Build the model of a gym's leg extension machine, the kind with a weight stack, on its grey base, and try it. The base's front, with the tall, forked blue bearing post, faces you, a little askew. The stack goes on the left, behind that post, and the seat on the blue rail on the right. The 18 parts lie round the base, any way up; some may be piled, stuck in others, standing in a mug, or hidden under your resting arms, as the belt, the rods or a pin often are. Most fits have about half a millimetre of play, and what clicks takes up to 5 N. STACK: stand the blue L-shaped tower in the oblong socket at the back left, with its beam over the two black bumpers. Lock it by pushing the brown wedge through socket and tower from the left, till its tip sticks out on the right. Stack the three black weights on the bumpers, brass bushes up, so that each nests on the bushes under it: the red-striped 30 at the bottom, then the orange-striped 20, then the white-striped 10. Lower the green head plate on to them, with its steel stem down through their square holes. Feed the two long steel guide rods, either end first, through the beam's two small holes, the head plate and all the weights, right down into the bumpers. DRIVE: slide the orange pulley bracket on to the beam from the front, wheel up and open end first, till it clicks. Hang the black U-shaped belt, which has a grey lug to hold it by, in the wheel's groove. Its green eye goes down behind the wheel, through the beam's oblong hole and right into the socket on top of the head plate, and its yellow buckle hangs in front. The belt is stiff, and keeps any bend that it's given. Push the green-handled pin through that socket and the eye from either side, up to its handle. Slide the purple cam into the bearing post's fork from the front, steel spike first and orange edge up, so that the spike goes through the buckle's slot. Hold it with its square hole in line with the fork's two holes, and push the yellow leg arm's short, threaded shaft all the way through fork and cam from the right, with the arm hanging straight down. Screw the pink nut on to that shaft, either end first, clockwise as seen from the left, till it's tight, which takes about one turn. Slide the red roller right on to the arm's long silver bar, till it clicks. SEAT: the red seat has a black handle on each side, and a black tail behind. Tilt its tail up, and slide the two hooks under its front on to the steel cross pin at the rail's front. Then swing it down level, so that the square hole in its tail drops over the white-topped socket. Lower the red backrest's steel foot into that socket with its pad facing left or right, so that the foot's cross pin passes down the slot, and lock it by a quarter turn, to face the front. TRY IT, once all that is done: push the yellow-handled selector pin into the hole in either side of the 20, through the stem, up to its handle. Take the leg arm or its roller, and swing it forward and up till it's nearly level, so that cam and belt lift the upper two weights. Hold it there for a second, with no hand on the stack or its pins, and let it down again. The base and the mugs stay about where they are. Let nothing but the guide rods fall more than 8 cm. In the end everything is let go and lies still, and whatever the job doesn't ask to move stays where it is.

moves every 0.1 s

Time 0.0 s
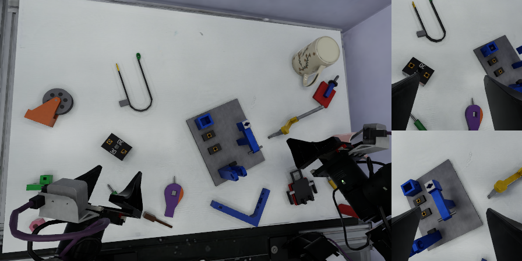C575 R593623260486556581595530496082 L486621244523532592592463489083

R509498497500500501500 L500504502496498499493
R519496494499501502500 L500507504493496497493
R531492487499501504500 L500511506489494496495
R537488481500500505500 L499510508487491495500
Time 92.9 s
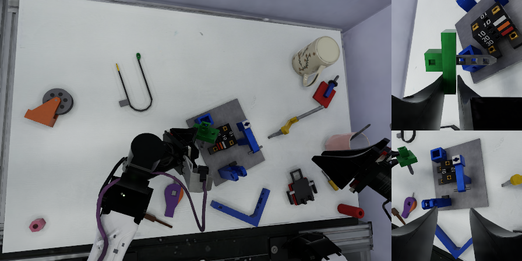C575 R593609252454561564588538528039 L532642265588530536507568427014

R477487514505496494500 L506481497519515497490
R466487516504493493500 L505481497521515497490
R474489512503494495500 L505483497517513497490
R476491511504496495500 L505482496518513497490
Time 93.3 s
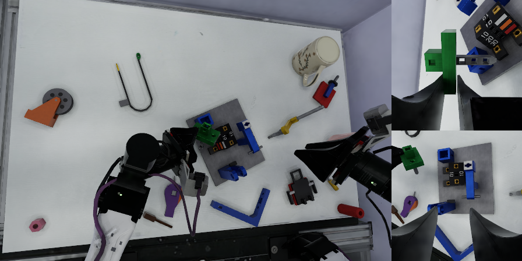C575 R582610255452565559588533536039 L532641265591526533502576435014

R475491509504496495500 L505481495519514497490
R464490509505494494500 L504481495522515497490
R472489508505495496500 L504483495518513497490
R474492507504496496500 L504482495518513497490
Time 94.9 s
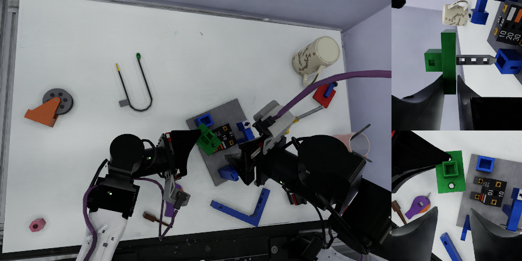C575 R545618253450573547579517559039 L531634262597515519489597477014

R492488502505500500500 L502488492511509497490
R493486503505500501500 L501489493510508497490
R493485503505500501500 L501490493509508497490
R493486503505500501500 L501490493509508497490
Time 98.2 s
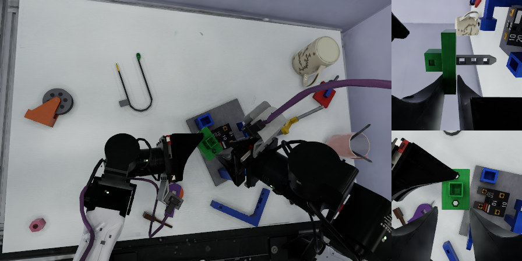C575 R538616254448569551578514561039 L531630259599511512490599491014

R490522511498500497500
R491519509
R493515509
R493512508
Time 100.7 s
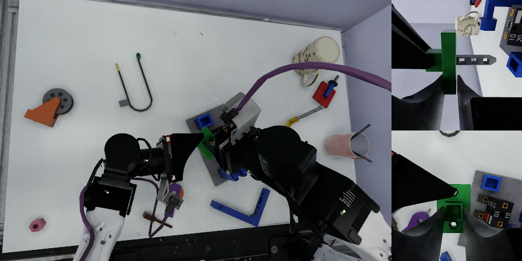C575 R534624259450571550578512561022 L531630259599511512490599491014

R500500499500500501478
R500500499500500501478
R500500499500500501478
hold
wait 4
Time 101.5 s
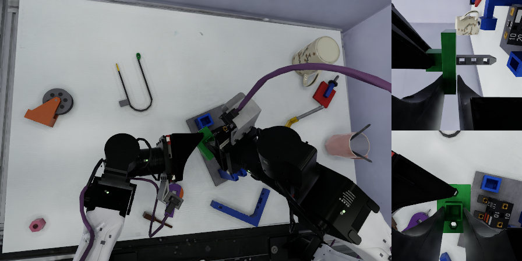C575 R534624259450571550578512561022 L531630260599511512490599491014

hold
hold
L500500500500500500514
L500500500500500500513
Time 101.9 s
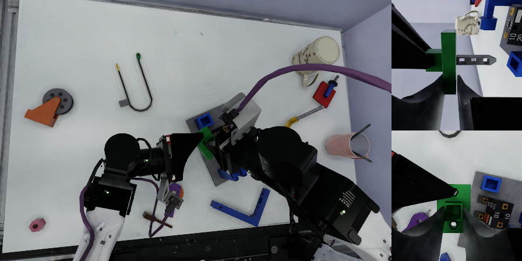C575 R534624259450571550578512561022 L531630260599511512490599492020

L500500500500500500512
R500498500 L500502499
R500497500 L493502498
R500497500 L486501497
R500497500 L480501496
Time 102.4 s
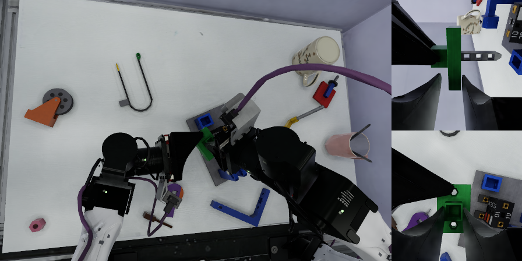C575 R534625259450571550578513561022 L530630260599510512491599493026

R500497500 L479501495
R500497500 L483501492
R500498499 L486502491
R501498499 L491503492
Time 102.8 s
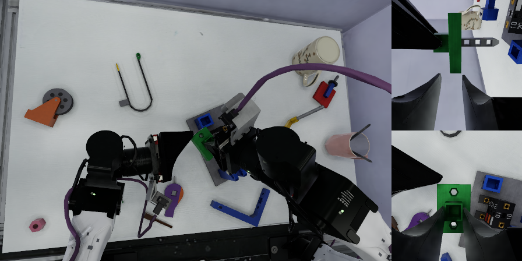C575 R534625259449571549578513561022 L524629260599510513491599494026

R501498499 L491503493497501501500
R501498500 L492504493497501501500
R500497500 L490503494497501501500
R500497501 L489502494497501500500
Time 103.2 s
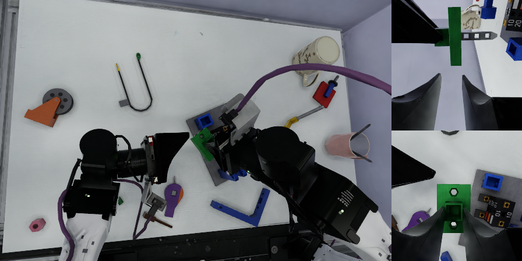C575 R534625259450571549578513561022 L522629259599511513490599494026

R499496501 L491502494497501500500
R499497501 L495502494497501500500
R499497501 L498502494497501500500
L499502494497501500500
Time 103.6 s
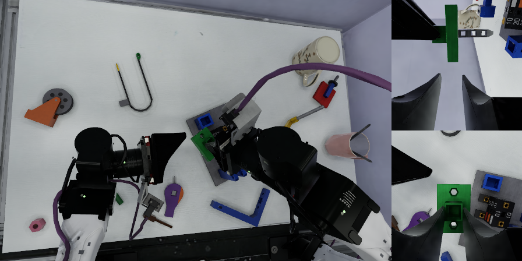C575 R534624259450571549578513561022 L521629259599511513490599494026

L499502495497501500500
L499502495497501500500
L499501496
L499501498
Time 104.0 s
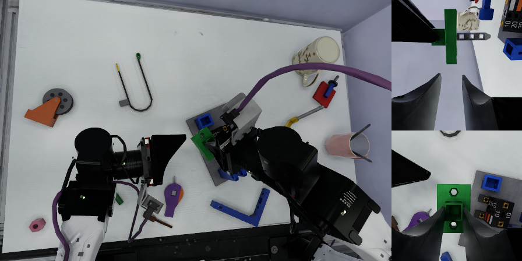C575 R534624259450571550578513561022 L521629258599511512490599492026

hold
hold
hold
hold
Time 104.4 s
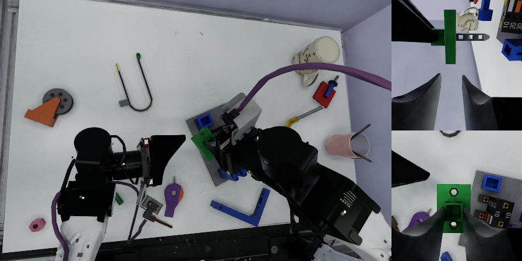C575 R534624259450571550578513561022 L520629258599511512490599491026

L497492496497497500500
L495484492494495499500
L490471483489490498500
L486467477484486497500
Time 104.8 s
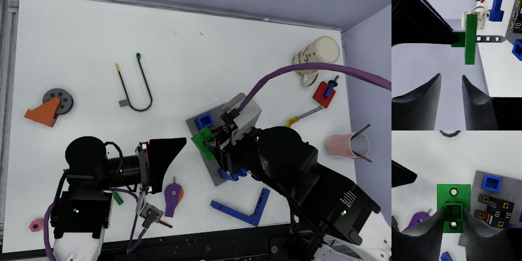C575 R534624259450571550578513561022 L519620254599509515492599492026

L483473471478482496500
L481483469472481494500
L480494469468480492500
L480500470467480490500
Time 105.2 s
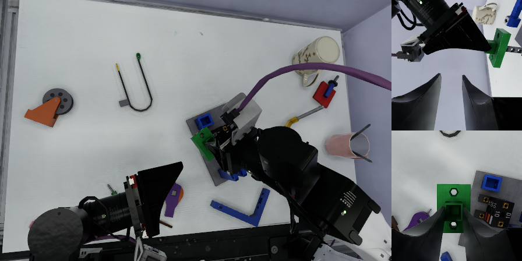C575 R534624259450571550578513561022 L515604242596505527501598482026

L480506470467480488500
L481509471468480487500
L485517485472484489500
L486520489473485489500
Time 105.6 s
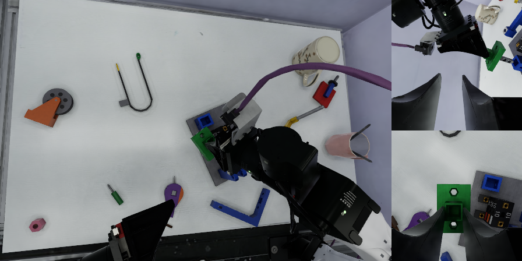C575 R534624259450571550578513561022 L511597228593499537513595471026

L486524494473486488500
L486523492476486488500
L487518491480488488500
L489518496481489489500
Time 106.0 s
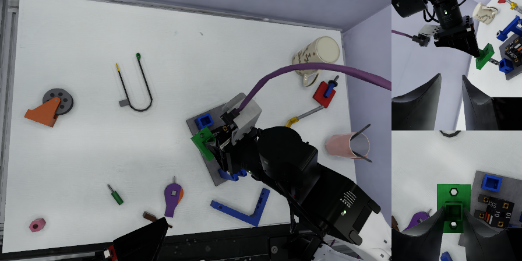C575 R534624259450571550578513561022 L508598221589495545526588460026

L489521501482490490500
L490520503484491492500
L491519504485491493500
L493518507487492494500
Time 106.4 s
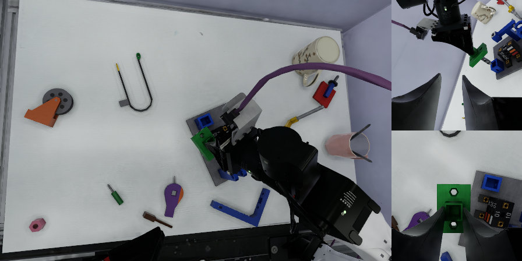C575 R534624259450571550578513561022 L507599217586493550533583454026

L493517507488493494500
L493515506489493494500
L493515505490493493500
L493515507491493494500
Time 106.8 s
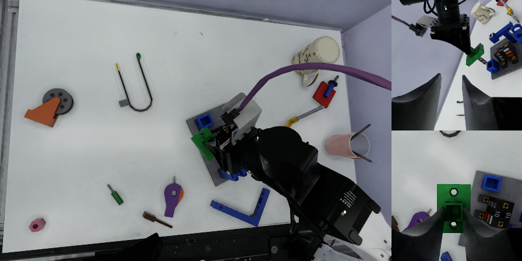C575 R534624259450571550578513561022 L506599215585492552537580452026

L494516511491494495500
L494515514491494497500
L494515515492494497500
L494515515493494498500
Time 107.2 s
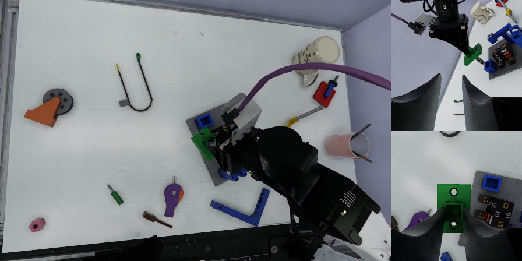C575 R534624259450571550578513561022 L506600214584491553539578451026

L495513515494495498500
L496511513495496498500
L497506509496497499500
L498502506
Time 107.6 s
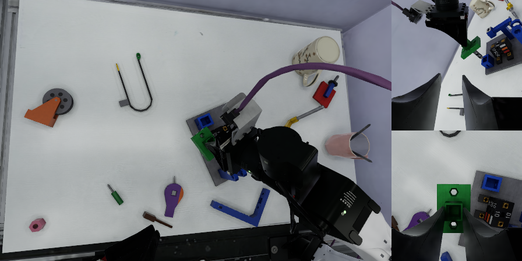C575 R534624259450571550578513561022 L505603217582493557542574448026

L500499502
L501498500
L501497499
L501497498
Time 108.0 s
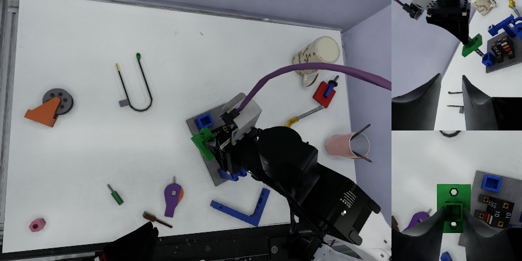C575 R534624259450571550578513561022 L504604218581494558543574448026

L501497498
L502497498
L502497498
L502497498
L501498498
L501498498
R504497493499499499490 L499489503497499499540
R508493486497498498490 L498481507492498498540
R515490475497497496490 L496468514487497497540
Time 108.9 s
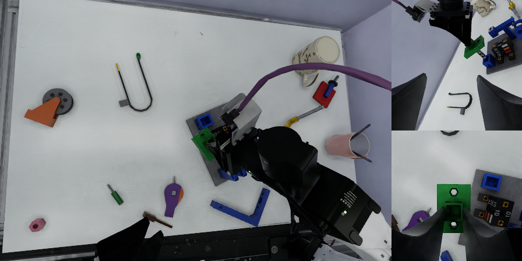C575 R535624258451572549578513561022 L505600219582494558543573446067

R521485465497496495490 L494463518482496495516
R522483462498495495490 L493469517481495495511
R525487456501495493490 L491474520480495494500
R529498454504495490490 L491477520479495494500
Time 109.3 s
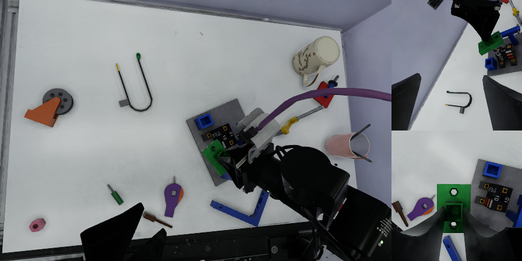C575 R539617249450572548577511563022 L503587227579500561548562438080

R530510456504496488490 L491478520480495494500
R534515458505496487490 L492481523479495494500
R535515463506497487490 L492484524478495493500
R535515468507498488490 L492487522479495494500
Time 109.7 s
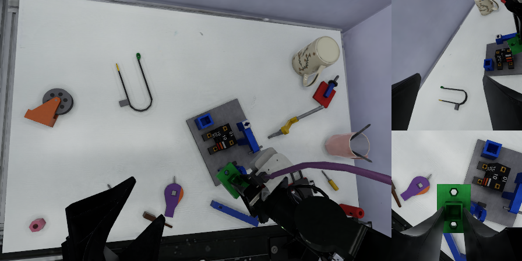C575 R547617237453572550574502567022 L501579236577506563553548430080

R536516469509498488490 L493492524478495494500
R538519471511498488490 L495498523477495495500
R536520475511498488490 L496501519480495495500
R534520480512499489490 L500509519478495496500
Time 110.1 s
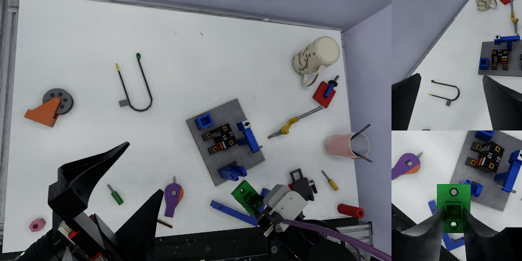C575 R557620226456571555571490570022 L499578247576515564557531424080

R532519485512499490490 L505517520475496497500
R528520489511500491490 L512523516474497499500
R524518493509500492490 L518530513473498501500
R514513499507501494490 L513527503479498502500
